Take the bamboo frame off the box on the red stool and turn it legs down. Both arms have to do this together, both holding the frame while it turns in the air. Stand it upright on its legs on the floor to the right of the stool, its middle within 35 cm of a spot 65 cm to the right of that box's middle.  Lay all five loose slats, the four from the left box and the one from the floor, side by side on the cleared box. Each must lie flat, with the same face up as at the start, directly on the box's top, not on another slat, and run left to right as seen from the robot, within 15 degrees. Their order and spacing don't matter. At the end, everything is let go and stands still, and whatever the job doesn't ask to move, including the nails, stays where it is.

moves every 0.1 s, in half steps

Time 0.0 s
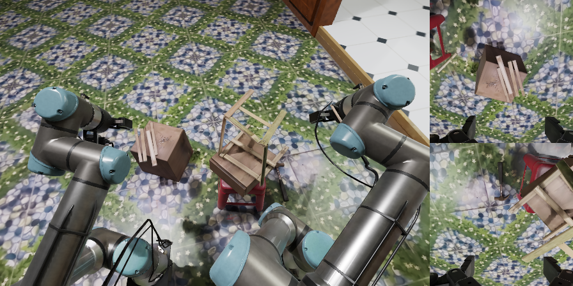C555 R591658381497587549400500494088 L410659376498587548400499498088

R492504495500502500490 L510504503500502500495
R483510491500504498490 L522510505502504500495
R483510491500504498490 L522510505502504500495
R479514487 L530512508502506498490
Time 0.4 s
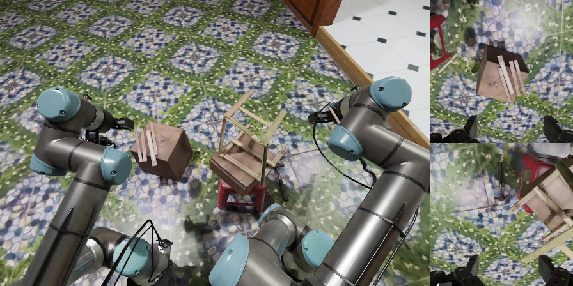C555 R590659380498587549400500495078 L411660376498587549400499499083

R475514484500504498490 L533514510502508498494
R471516482500506498490 L537516510502508498500
R469518482500506498490 L541518511502510498500
R467520480500508498490 L543518511502510498500
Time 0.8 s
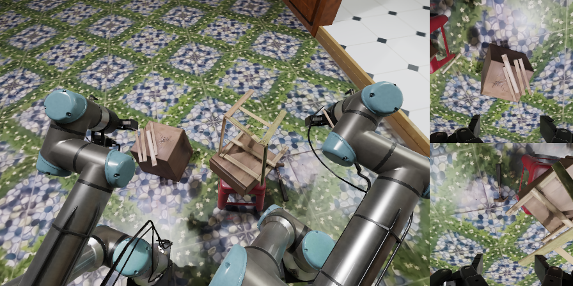C555 R586661378499587549400501497069 L416662377501587549400499503078

R471518484500506498500 L537516510502508498500
R471518484500506498495 L539516511502508498500
R471516484500506498495 L539516511502508498500
R471518482500508496495 L541516513502510498500
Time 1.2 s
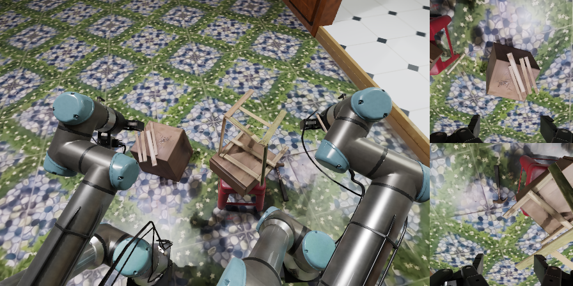C555 R583663376501587549400502499065 L420664379503586550400500506078

R469518482500508496490 L543518513504510498500
R469518480500508496500 L543518513504510498500
R467518480502508496500 L545520513504510498500
R467518480502508496500 L545520513502510498500
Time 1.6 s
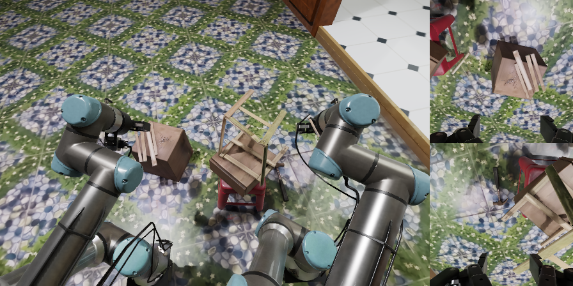C555 R579665374504587550400503503058 L425666380506586551401501510078

R471516482502508498505 L539518511502508498500
R473516484500508498500 L539518511502508498491
R473516484500510498500 L539518511502510498491
R473516484500510496500 L541520513502510498491
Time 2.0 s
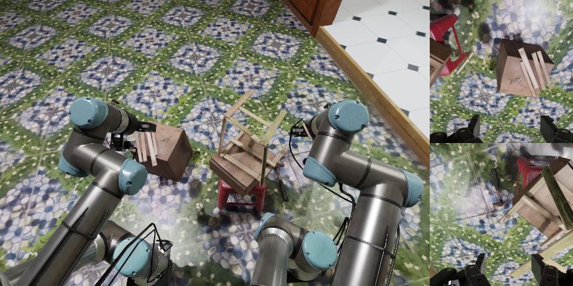C555 R575667372506587550400504506063 L430668382508585552401501514076

R473516484500512496500 L543520513502510498490
R471516484500512496500 L545520513502510498500
R471516484502512496500 L547520513502510498500
R471516484502512496500 L547520513502510498500
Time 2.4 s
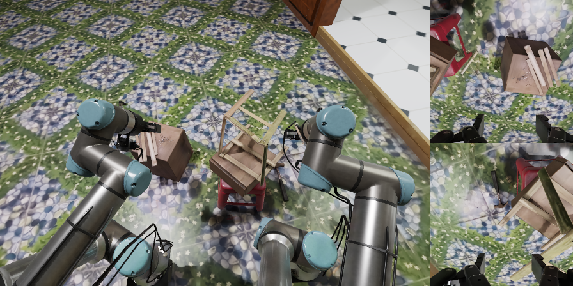C555 R572669370510586550401505511063 L435670383511584552402502518069

R475514486502510496500 L541518511502508498500
R477512486500510496494 L541518511502508498500
R477512486500512494494 L541518511502510498500
R477512486500512494494 L541520511502510498500
